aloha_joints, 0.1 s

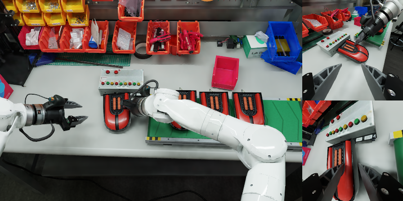R joints 0 -67 -6 -81 152 14 -39, 575 103 45, 47 51 -73, 5 -83 -55, 37. L joints -25 -16 31 -81 -66 14 -58, 514 272 123, 39 -69 -61, -87 -49 0, 49. Camera -9 -12 965, 56 2 -83, -2 -100 -4
[-0.445, -0.272, 0.541, -1.406, -1.152, 0.240, -1.020, 0.61, -0.005, -1.162, -0.109, -1.416, 2.649, 0.238, -0.680, 0.46]

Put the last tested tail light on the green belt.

[-0.445, -0.272, 0.541, -1.406, -1.152, 0.240, -1.020, 0.62, -0.005, -1.162, -0.110, -1.416, 2.648, 0.237, -0.678, 0.16]
